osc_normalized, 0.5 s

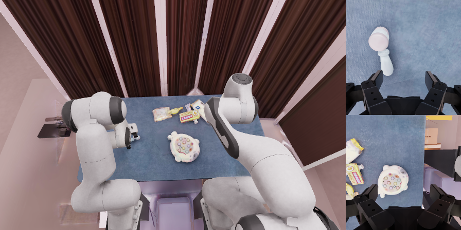R 323 -255 496, -2 0 -100, -100 1 2, 85. L 401 289 98, -1 1 -100, -96 -29 0, 69. Camera -108 3 1327, 51 -2 -86, -3 -100 1

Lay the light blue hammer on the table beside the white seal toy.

[0.000, 0.000, 0.000, 0.000, 0.000, 0.000, -1.00, 0.294, -0.053, -0.146, 0.000, -0.009, 0.194, -0.62]
